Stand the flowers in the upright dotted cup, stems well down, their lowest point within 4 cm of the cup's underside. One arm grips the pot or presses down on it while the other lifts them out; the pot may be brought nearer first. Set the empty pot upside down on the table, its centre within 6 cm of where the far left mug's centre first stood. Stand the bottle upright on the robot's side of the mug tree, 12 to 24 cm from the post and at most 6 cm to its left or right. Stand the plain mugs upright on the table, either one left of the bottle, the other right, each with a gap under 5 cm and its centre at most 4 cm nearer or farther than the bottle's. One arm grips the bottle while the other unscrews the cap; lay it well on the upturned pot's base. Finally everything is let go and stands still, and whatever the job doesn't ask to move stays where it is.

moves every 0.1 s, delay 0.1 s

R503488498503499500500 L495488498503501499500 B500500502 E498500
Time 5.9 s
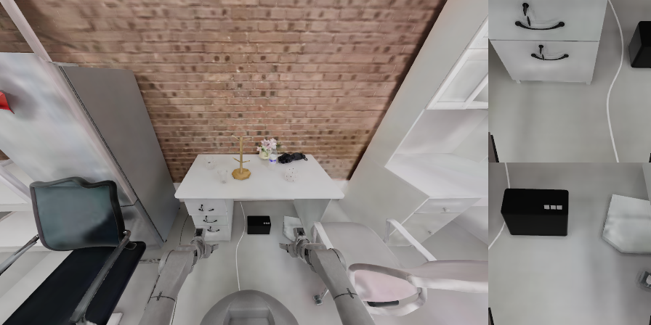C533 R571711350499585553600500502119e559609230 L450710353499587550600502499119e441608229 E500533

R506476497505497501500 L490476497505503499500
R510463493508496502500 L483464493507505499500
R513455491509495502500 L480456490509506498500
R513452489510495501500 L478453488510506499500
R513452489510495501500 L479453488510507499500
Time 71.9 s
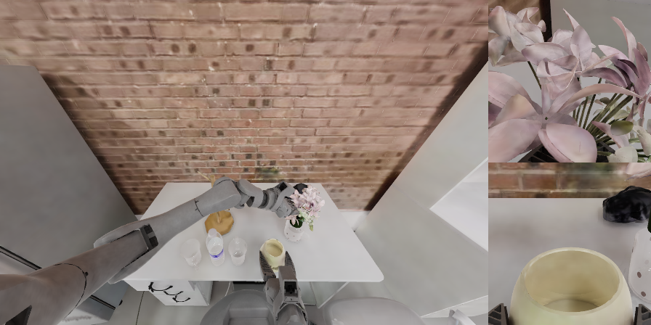C533 R529659316498545589600501502096e587587186 L568634356577559525529503404009e425583296 E500533

hold
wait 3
L502513502e502502499
L503543502499500499500e505505497
L500567499e507508495
L496560496499500500500e505508495
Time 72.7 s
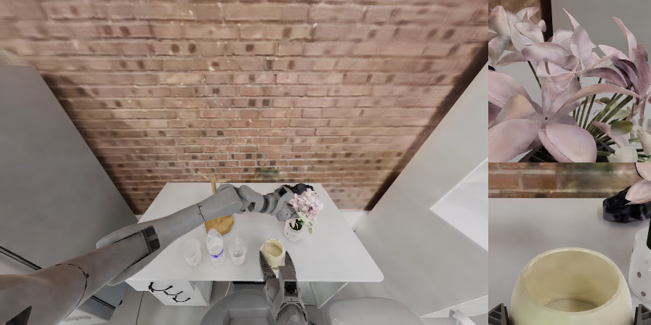C533 R529659316498545589600501502096e587587186 L569645357577558525529503404009e426584295 E500533

L496529498e502504497
L498506500
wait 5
L500501499
L500502499
hold
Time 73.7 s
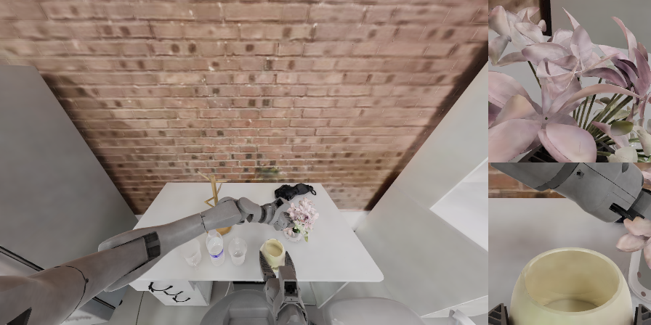C533 R529659316498545589600501502096e587587186 L568656356577558525529502404009e428585294 E500533

hold
L500501499500500500540
L500500499500500500540
L500500500500500501535
L500500500500500501516
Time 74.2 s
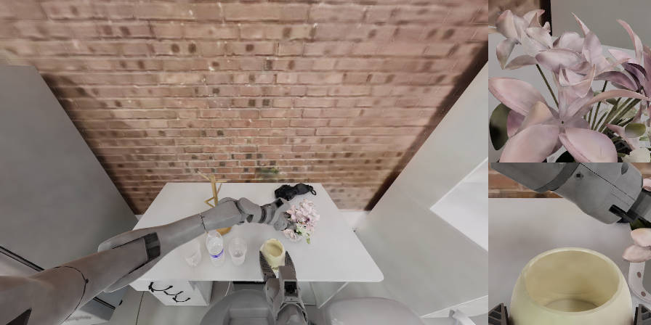C533 R529659316498545589600501502096e587587186 L568657356577559525530502404052e428586294 E500533

L501499500501500500508
hold
hold
hold
hold
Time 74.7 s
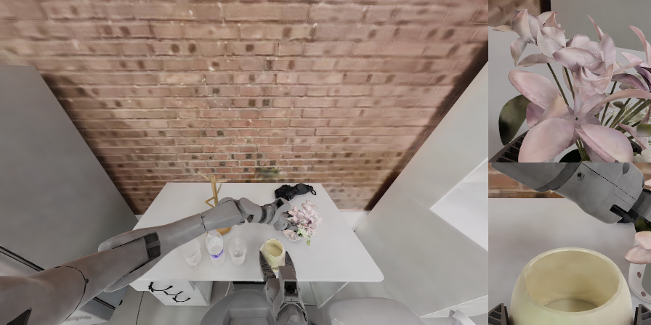C533 R529659316498545589600501502096e587587186 L568657356577558526530503404058e426585294 E500533

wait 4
L493497500e494498499
L477487500500499499500e477492496
L459475497e459484491
L446469493e448476486
L444469485e447471483
L452474481500500502500e455471483
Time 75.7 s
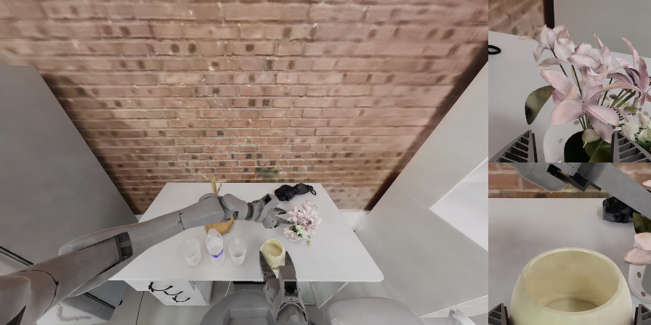C533 R529659316498545589600501502096e587587186 L551644352578557526530502405058e411579290 E500533

L468484485e471479488
L485494494e488490495
L495498500
L499498501
L500498501
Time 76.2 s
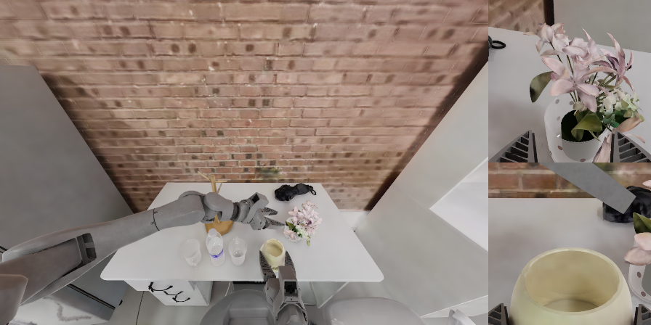C533 R529659316498545589600501502096e587587186 L543641347577558526530503405058e401572285 E500533

L500498501
hold
hold
hold
hold
L505483508500500500540
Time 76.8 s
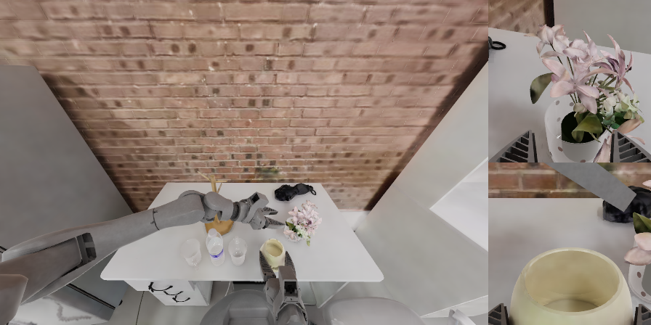C533 R529659316498545589600501502096e587587186 L543640348577558526530503405058e402571287 E500533

L511467515500500500540
L515457519501501500540
L515458518501501500526
L509474511501500500515
L503491504500500500505
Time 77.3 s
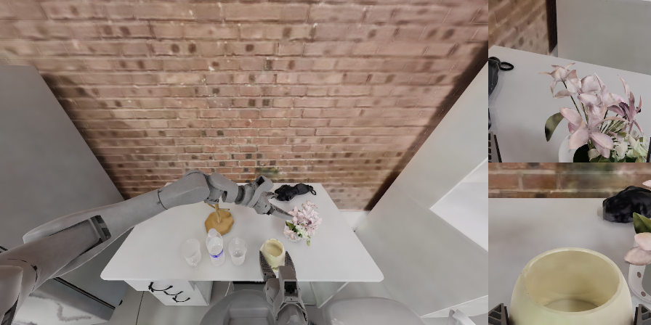C533 R529659316498545589600501502096e587587186 L547625355577559526530503405116e404568292 E500533

hold
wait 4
L500501498e500501499
L500502493496500498500e499504496
L498504486492499496500e496508490
L496507479488498495500e494512485
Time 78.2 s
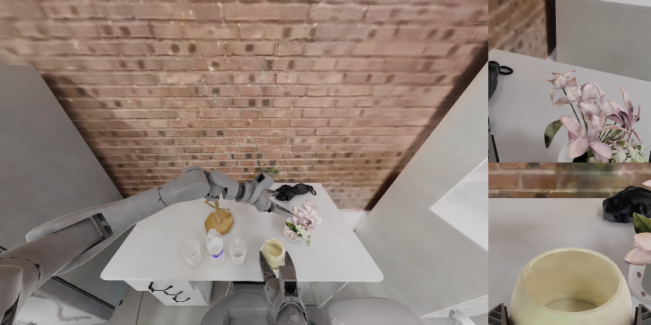C533 R529659316498545589600501502096e587587186 L547623353579557523530497405118e404569291 E500533

L494509472484497493500e492515479
L493509465481497492500e490518474
L491508460478497490500e489519468
L489505457476496488500e487518463
L485502457475495488500e486517458
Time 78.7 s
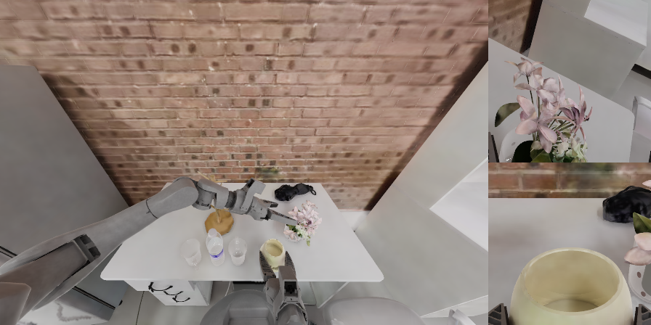C533 R529659316498545589600501502096e587587186 L544623341586549512532466412118e400575280 E500533

L481497457474495487500e485514455
L479492455473495485500e485511451
L475487458473494484500e485506448
L472483461473494484500e485501447
L469479465474494484500e485496448
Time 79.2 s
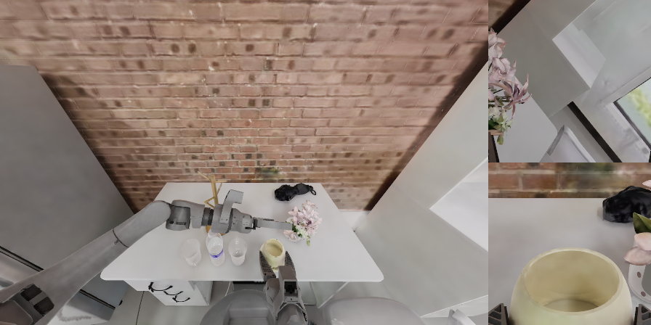C533 R529659316498545589600501502096e587587186 L532612323597522505521421443118e393579255 E500533

L465475470476493484500e486490448
L461471475477492484500e486484449
L460468477478493484500e487479452
L459467481479493484500e489475457
L459465486481493485500e490472461
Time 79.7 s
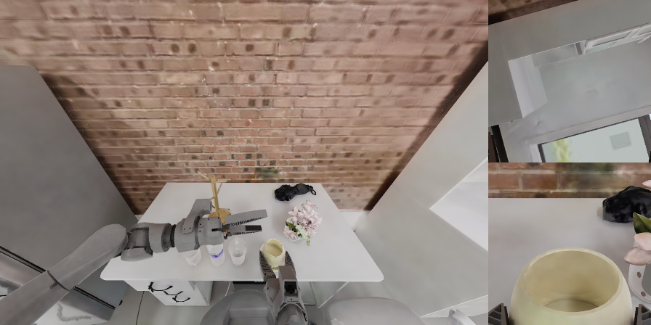C533 R529659316498545589600501502096e587587186 L514594315599496514500404473118e387573234 E500533

L459465490482493486500e491469466
L461465493484494486500e492468472
L463466495486494487500e493468477
L465467499487495488500e494468481
L469470500489496489500e495470486
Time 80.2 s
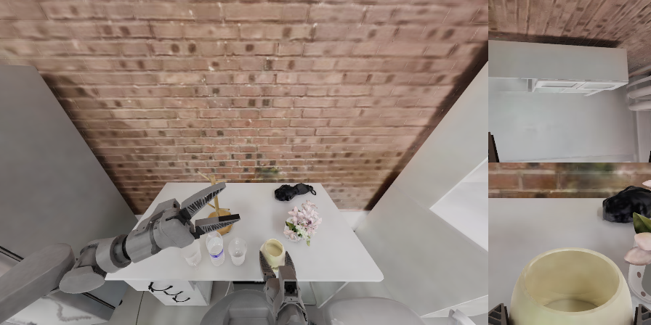C533 R529659316498545589600501502096e587587186 L490570314591474531473404497118e383557218 E500533

L472473503491496491500e496472490
L476477504491496492500e497474492
L480481503492497493500e497478494
L485485501494498494500e498483497
L490490501496499495500e499488499
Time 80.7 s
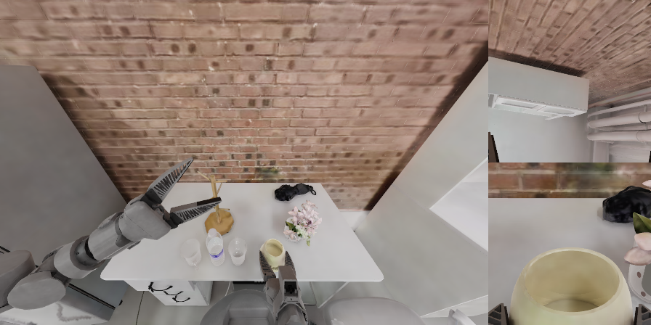C533 R529659316498545589600501502096e587587186 L478557317585465540460408505118e381546214 E500533

L495495500498499497500e499493500
Le500496500
hold
L502502499
L502501499
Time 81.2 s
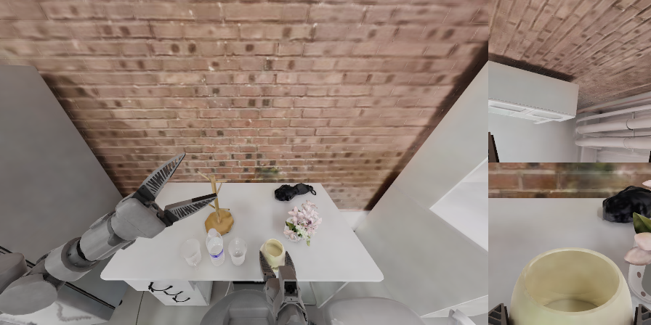C533 R529659316498545589600501502096e587587186 L475554317583463542456410507118e381543214 E500533

L502501499
hold
hold
R498497504501499501490e500502502
R490489514504497504490e505504506
R481474529508493509490e511508514
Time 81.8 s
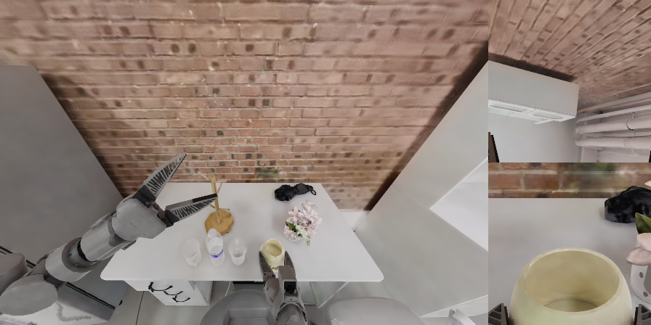C533 R527658318495543590600503504096e588588188 L476555317583463542456410507118e381543214 E500533

R473457541513489514490e518510521
R468437547518486516490e523511527
R466418546522483517490e526511532
R467399542525480518490e529510536
R471384531527479517490e530507539
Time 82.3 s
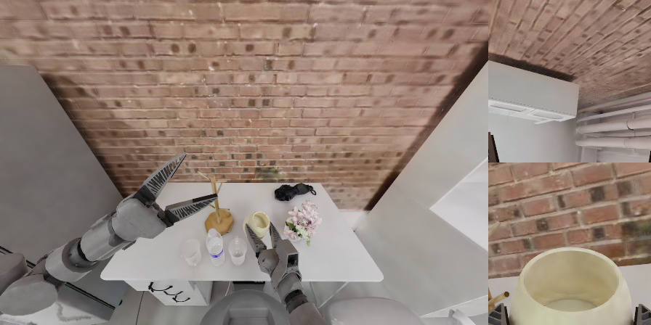C533 R512631335465515593592525531096e597592199 L476555317583463542456410507118e381543214 E500533

R476374516530478515490e530504541
R483372500531478514490e529501541
R492376485531480512490e527497540
R498387473530482509490e525494537
R502403466527484507490e521493533
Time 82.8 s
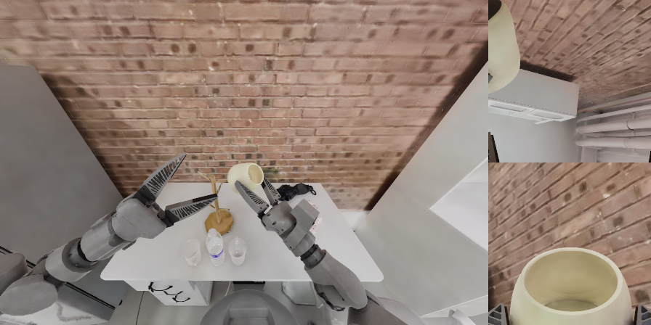C533 R503573337437461567565520573096e610593217 L476555317583463542456410507118e381543214 E500533

R505422466523486505490e517492527
R506444471518490503490e512494520
R505467481511495502490e507496512
R503485492505498501490e503498506
R502493499
